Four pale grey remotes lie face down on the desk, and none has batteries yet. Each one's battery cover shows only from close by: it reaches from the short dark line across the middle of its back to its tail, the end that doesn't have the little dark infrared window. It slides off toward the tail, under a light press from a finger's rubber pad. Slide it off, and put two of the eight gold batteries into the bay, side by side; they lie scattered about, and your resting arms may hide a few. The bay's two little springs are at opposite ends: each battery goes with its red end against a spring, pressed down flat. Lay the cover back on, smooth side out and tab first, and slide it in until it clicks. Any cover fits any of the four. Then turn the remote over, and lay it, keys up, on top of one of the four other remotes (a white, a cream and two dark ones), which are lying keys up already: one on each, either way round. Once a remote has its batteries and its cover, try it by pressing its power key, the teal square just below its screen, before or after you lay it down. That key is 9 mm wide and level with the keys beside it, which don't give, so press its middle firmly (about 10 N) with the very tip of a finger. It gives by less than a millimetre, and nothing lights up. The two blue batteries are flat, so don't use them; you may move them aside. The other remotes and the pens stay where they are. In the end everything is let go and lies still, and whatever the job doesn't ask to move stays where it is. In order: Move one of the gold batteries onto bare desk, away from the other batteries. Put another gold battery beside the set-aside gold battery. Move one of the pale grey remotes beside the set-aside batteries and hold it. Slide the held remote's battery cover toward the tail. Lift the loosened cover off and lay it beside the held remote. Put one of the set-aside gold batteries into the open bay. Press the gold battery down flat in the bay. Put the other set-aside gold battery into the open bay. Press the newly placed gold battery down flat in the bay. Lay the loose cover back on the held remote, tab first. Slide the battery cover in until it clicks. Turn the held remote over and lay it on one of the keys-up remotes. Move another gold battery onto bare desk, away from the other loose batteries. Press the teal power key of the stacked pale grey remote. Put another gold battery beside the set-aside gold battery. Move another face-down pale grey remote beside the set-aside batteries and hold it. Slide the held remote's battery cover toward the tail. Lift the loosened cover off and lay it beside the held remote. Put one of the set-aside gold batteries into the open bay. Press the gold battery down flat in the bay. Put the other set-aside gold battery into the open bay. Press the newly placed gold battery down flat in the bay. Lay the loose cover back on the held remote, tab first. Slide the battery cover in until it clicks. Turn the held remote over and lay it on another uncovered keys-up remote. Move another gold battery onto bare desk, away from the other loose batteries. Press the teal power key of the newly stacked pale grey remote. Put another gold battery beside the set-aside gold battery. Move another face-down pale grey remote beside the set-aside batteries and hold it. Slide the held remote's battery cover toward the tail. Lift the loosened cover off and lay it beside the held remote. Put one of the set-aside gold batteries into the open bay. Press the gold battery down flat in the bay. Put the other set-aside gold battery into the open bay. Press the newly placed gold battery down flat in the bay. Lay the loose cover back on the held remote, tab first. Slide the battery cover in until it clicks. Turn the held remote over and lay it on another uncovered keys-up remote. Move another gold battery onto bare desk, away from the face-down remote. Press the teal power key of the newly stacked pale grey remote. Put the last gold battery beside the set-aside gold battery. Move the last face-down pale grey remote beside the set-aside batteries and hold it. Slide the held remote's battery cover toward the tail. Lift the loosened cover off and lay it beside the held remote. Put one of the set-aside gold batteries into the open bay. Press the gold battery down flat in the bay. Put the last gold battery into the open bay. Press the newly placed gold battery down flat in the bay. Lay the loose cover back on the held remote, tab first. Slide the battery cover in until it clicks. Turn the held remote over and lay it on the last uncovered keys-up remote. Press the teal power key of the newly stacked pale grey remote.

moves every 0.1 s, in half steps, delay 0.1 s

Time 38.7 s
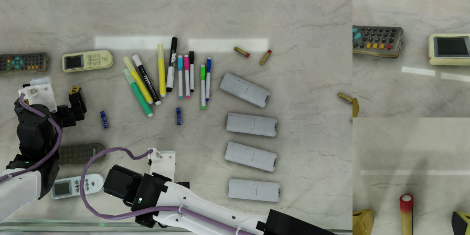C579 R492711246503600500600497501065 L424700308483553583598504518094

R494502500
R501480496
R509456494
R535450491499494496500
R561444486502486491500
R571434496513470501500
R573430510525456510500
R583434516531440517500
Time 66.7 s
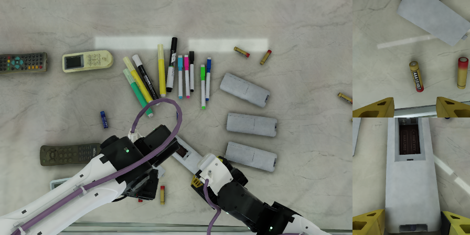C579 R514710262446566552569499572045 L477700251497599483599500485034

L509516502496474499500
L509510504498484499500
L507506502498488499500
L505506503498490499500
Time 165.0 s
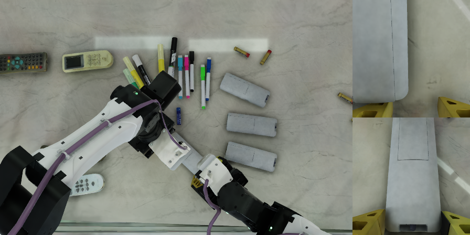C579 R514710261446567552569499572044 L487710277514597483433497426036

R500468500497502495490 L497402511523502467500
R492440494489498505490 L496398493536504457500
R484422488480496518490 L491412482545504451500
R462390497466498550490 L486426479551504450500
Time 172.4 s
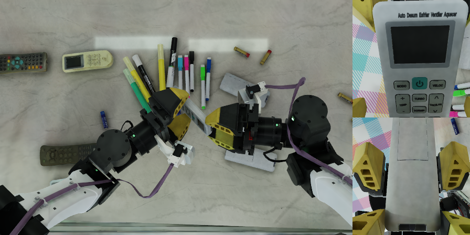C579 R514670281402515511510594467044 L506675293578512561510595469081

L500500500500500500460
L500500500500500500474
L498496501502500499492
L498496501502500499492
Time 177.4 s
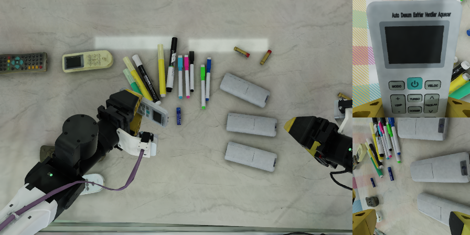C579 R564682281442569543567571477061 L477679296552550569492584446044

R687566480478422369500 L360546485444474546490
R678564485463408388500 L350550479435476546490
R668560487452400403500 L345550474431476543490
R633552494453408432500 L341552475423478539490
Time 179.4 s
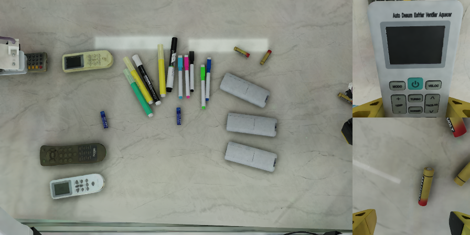C579 R608702285500600499589500545061 L392691320496599513507513401044

L515532445468502490490
L513532447468502490490
L513528447471502491490
L513518453475502492490
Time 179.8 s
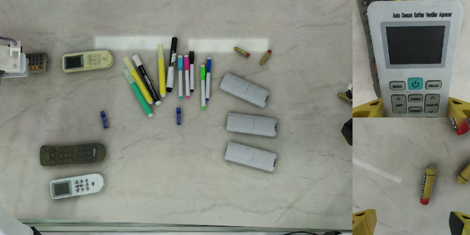C579 R608702285500600498589501545061 L392694318498600508506508401044

L510506460482500494490
L508500469486500495490
L504500476491500496490
L502500485493500498490
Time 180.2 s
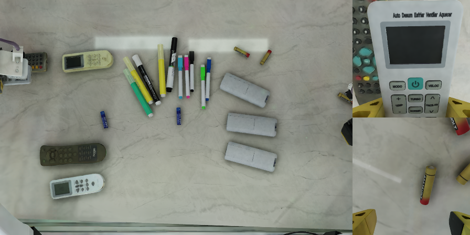C579 R608702285500600498589501545061 L393696314500600501506501400044

L500500492
L501500498
hold
hold
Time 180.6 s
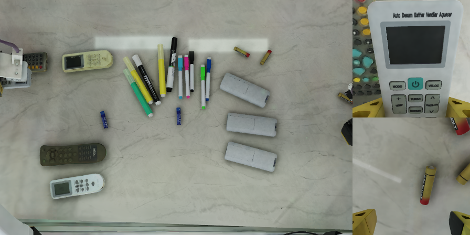C579 R608702285500600498589501545061 L394696313501600498506498400044

hold
R500500500500500500467 L501502510
R500500500500500500467 L500502516
R503508505502504499482 L500508531500502500490
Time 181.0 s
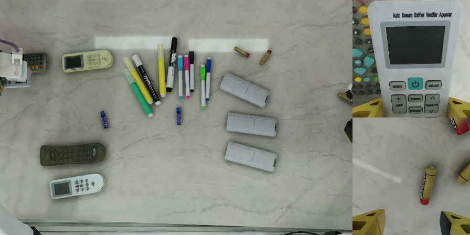C579 R608702285500600498589501545037 L393695313501600499506499400044

R506514509502508499500 L502512539496504501490
R510530516502514499500 L504516547496506501490
R517544525504518499500 L506518548496506501490
R517548525504514499500 L509520535496506501490
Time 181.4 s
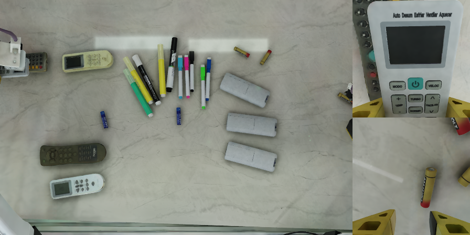C579 R608704285499600497591502542028 L391697321500600500506500400044

R516544521504510499500 L513522526496506499490
R512530515506506498500 L513526511494504500490
R510522514506506498500 L511528510
R508516508506504498500 L512526507
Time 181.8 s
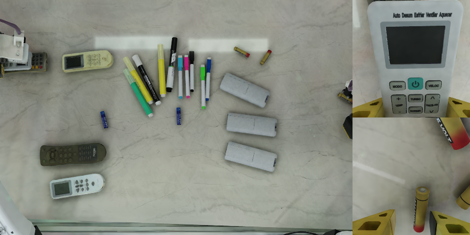C579 R609709287499600497592502538028 L391700325500600499504499400044

R505514505 L512524507
R504512501 L511516510
R504512499 L509510510
R503512497 L507508511
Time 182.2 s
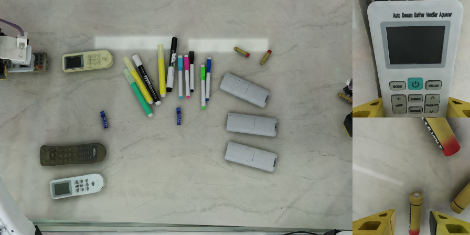C579 R609710288500600498592501538028 L391703325501600497504497400044

R503512497 L509506510
R501512496 L509506510
R499510496 L509506510
R500506500 L509506510
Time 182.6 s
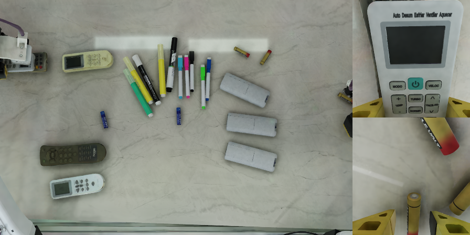C579 R610711288500600499593500537028 L391703326500600497504497400044

L506506509
L503506505
L501506504
L501506504
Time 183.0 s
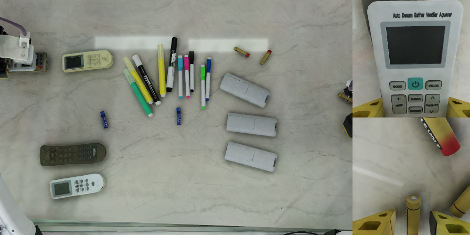C579 R610711288500600499593500537028 L392703326500600497503497400044

L501506504
L501506504
L501504504
L501504504
L501504504
L499504504
L499504502
L499504502
L499504502
L501504502
L500504500
L500504500
L500504500
L500504500
L499504498
L499504498
R498500501500500500480 L499504498500500500531
R498500501500500500480 L499504498500500500531
R498500499498500501490 L501500496499500498520
L502488491
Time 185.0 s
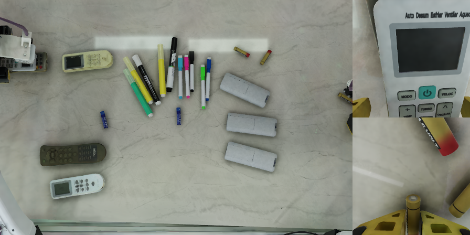C579 R610711288500600499593500537010 L392706328499600498503498400074

L500482494
L500484494
R499470502502500499500 L500484494
R500440506504500499500 L502484493
R476432486500500500500 L505476480493500498500
R452430467496502501500 L510468466487500497500
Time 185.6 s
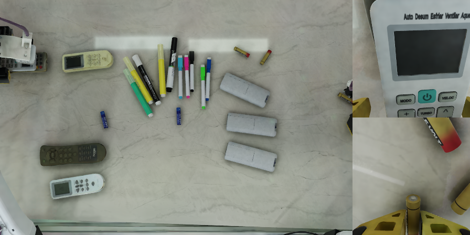C579 R610710288500600497593501536010 L392706327499600498503498400074

R411428453498506501500 L507454471489502499500
R375432441498508501500 L502440485495502503500
R350442431498512501500 L502432499505502519500
R344446431500518500500 L507432504509502533500
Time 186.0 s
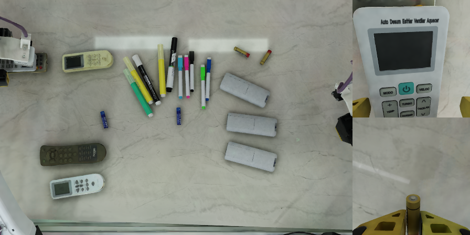C579 R596702283500600497593501536010 L393703325500600493503493400074

R346454431500524500500 L522454505508500537500
R348460432500528500500 L529474515510500537500
R349456444504530501500 L515488525511498528500
R348452457509532504500 L499490529513496519500
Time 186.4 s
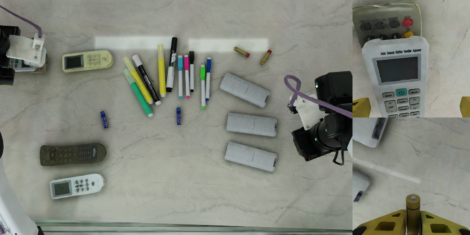C579 R569696274500600498594500534010 L399699324487599492500492400074

R352466454504534501500 L486484526514494513500
R351480452501536498500 L480486520513494511500
R337486460505536503500 L482486519511496510500
R324494467508536506500 L484486517510496508500
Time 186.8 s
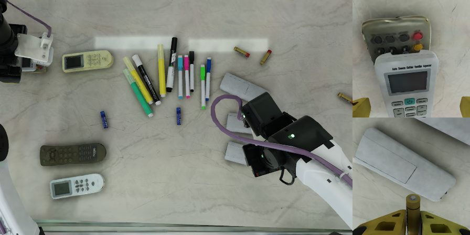C579 R546694266501600498596500529010 L401699325483598494500494400074

R321496464508536508500 L485484514510498506500
R315496465511536510500 L485486514510498506500
R327500456507534504500 L487486514510498506500
R339504447504532499500 L490486509507498504500
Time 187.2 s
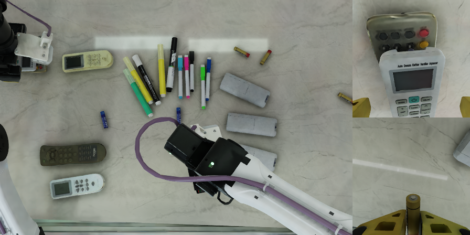C579 R519696257502600498598499520010 L400699326482598495501495400074

R350506448502530499500 L493486504
R361508449502528499500 L494490502
R399512460501524496500 L498496499
R432518468500520494500
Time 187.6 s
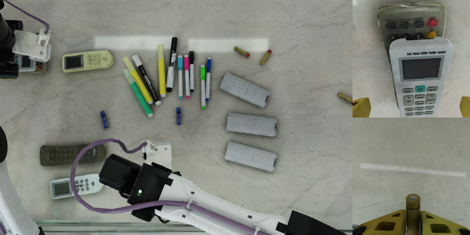C579 R489701248501600498600499509010 L399697328480598499502499400074

R459518486501514498500
R467514500503510503500
R470514506503506505500
R467518509504502507500
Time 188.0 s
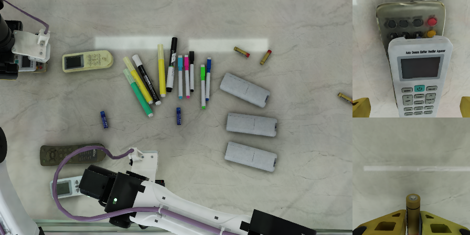C579 R482706245504600497600496502010 L399697327480598498502499400074

R469522508503500505500
R470522506503498505500
R473512507503498505500
R475504507504498507500
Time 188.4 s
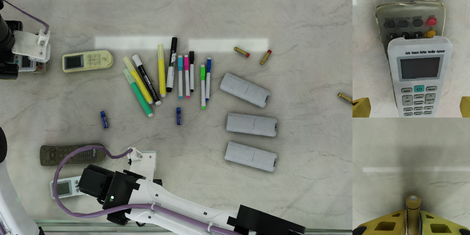C579 R481711246505600497600495501010 L399697327480598498502499400074

R478504504503498505500
R480504503503498505500
R481504505503498505500
R480504503503498505500
R480504503503498505500
R481504505503498505500
R482504503503498505500
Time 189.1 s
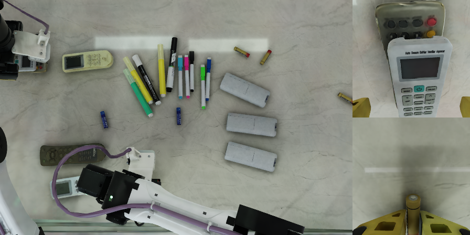C579 R480711246504600497600496501010 L399698327480598498502499400074

R486504502
R492504500
R494504500
R494504500
R494504500502500499518 L500500500500500500460
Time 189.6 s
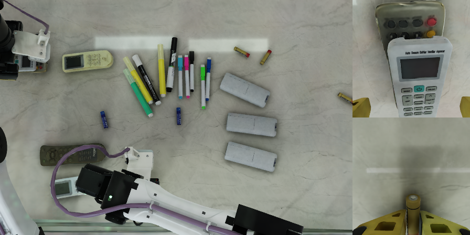C579 R479711246503600498600497501010 L399698327480598498502499400074

R494504500502500501518 L500500500500502500460
R505480497502500499512 L500500500500502500460
R519456493501500496500 L500500500500502500466
R547450496500502492500 L501498502500502500476
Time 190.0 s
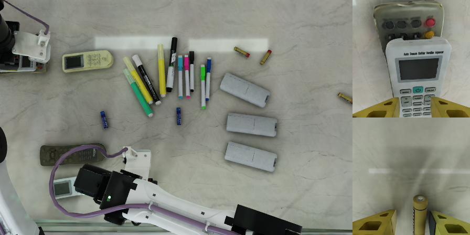C579 R478711246501600498600499501027 L399698327480598498502498400025

R573442502498504486500
R598432526500510494500 L498500499
R614420549502514501500 L493502498500500500500
R641418573503520505500 L493506498
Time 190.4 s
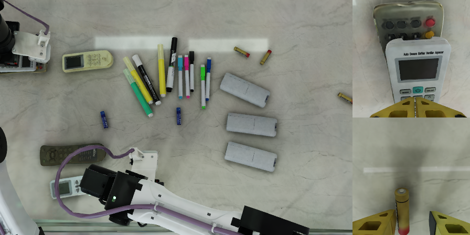C579 R482710246504600497600496500027 L399698327480598498502498400000

R652426583506520507500 L493510498
R661440578503518505500 L493508498
R660448574503516503500 L494504500
R666454564500514500500 L494500502
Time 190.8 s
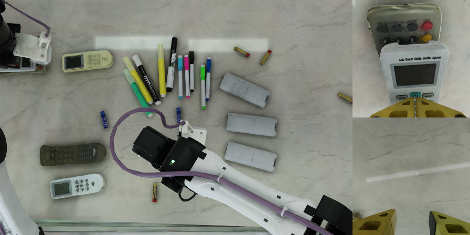C579 R508702260503600497598496482027 L399699326480598497502498400000

R675458552495512495500 L494498502
R673460546495510495500 L494498500
R671464545493510498500 L494498500
R662468553496508499500 L494500500
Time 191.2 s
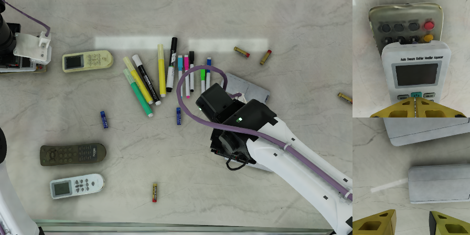C579 R533698274502600496594497467027 L399699327480598498502498400000

R655470563496508499500 L496500499
R650472560496506499500
R648474561496506501500
R651484558494506502500
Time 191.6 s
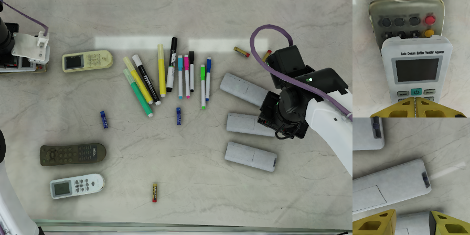C579 R555697287501600496590498456027 L398699327480598498503499400000

R652488553492508500500
R648490553490508503500
R643490550490508503500
R640492544490508503500
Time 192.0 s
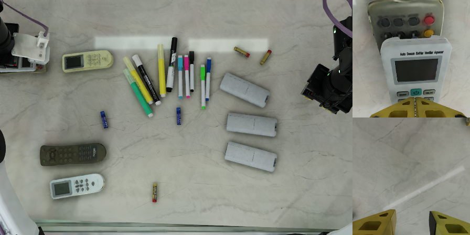C579 R580697301500600497584498445027 L398699326480598498502498400000

R634494540490510503500
R609496532492506502500
R588498522492504502500
R555500515496500501500
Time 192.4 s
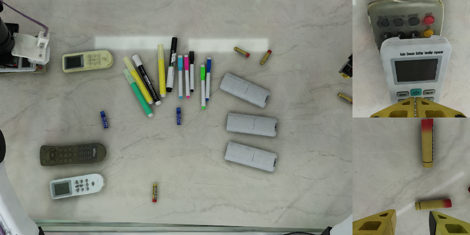C579 R606701315499600498577499436027 L398699326480598498502498400000

R535500516500498500500
R517496502
R512492499
R511486493
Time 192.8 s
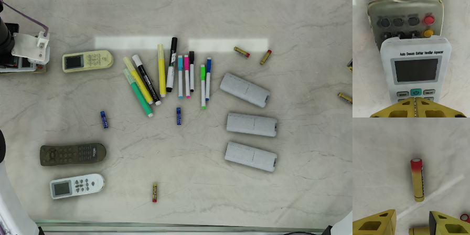C579 R611704319499600498576499436027 L398699326480598498502498400000

R511482493
R510482491
R511482493
R511482493
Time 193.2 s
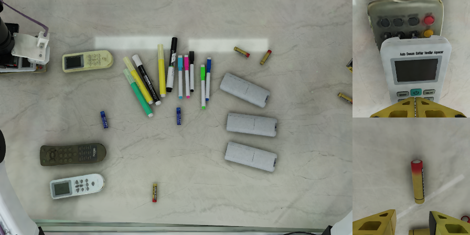C579 R611704319499600498577499436027 L398699326480598498502498400000

R508482492
R504486491
R497488490
R496488493
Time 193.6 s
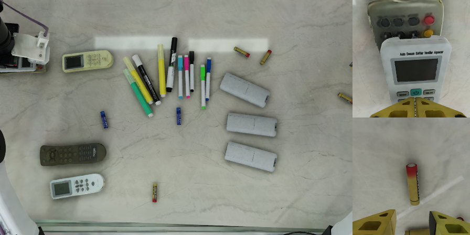C579 R612703319499600498577499436027 L398699326480598498502498400000

R497488495
R498488499
R498488501
R499488502
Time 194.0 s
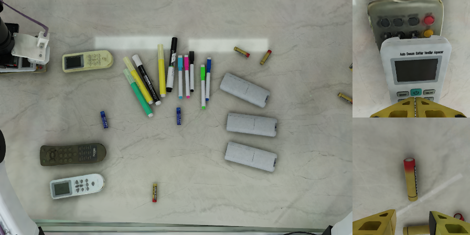C579 R612703318499600496577499437027 L398699326480598498502498400000

R501488502
R501490504
R501490504
R501492504
R501494502
hold
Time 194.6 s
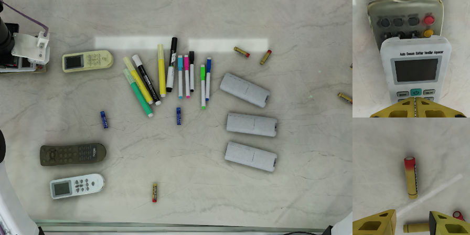C579 R612702318499600497577499437027 L398699326480598498502498400000

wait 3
R501508504502496499500 L500502500
R503516505502490499500 L502504501
R507532511502486499500 L502508499
R513548517502482499500 L502512499
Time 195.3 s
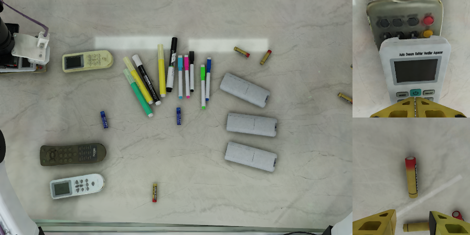C579 R612702318499600498579499438027 L398699326480598498502498400000

R513560517500486500500 L501518502
R512570515498490501500 L501520504
R509572512496494501500 L502528499
R508572506494496502500 L501538498
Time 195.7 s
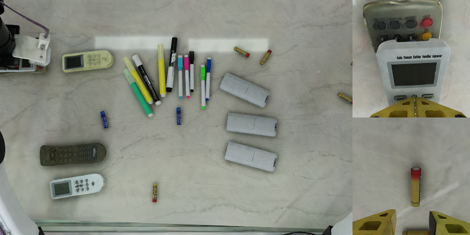C579 R613703321500600501582500443027 L398700326480598498502499400000

R507564502494498502500 L503542497
R506558500494498502500 L503544495
R506556498492500502500 L503544495
R505556497493500504500 L503544495494500500500
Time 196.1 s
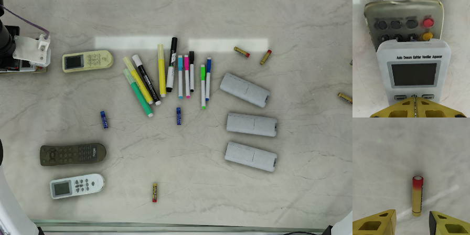C579 R614704322501600502583500444027 L398700326479598501502502400000

R503556495491500504500 L503544495493500498500
R505556495492500502500 L503544495491500498500
R503550495492500502500 L503544495491500498500
R501530498 L501542496491500498500
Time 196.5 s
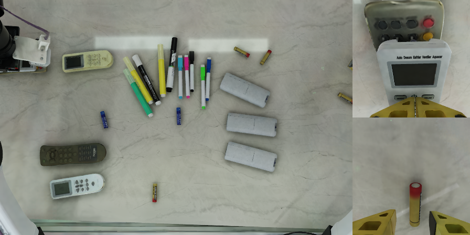C579 R614709322500600500583500444027 L398700326479598502502502400000

R499514496 L501544496491500498500
R499506496 L503544495491500498500
R498504494 L501544496491500498500
R498504494 L501544496491500498500
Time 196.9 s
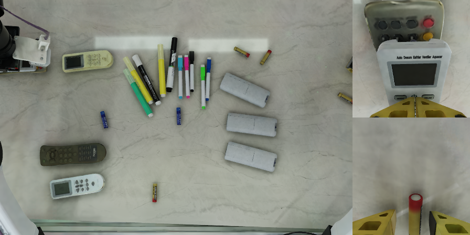C579 R614711322500600499583500444027 L398700326479598502502502400000

R498502494 L501544496492500500500
L501544496492500500500
L501544496491500498500
R499500496498500501480 L503550495491500498500
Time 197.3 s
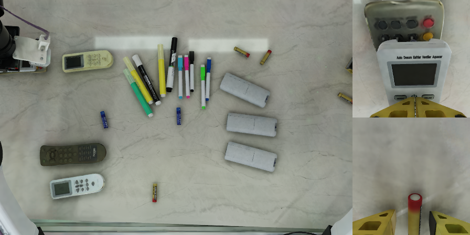C579 R614711322500600499583500444027 L398700326479598502502502400000

R499500496498500501480 L503558495491500498500
R499492496498500501490 L503564495491500498500
R499484496 L503572495491500498500
R487466489 L502572493489500499500
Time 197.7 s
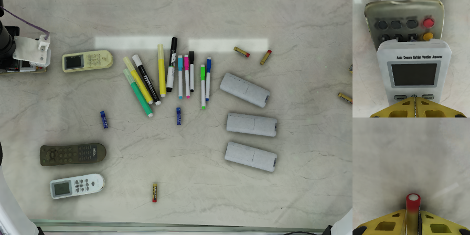C579 R614711322500600499583500444009 L398700326479598502502503400000

R475450482498496501500 L502570493489500499500
R443436463500492500500 L502570493489500499500
R416420445502488499500 L502570493489500499500
R381414432504482499500 L502570493487500497500
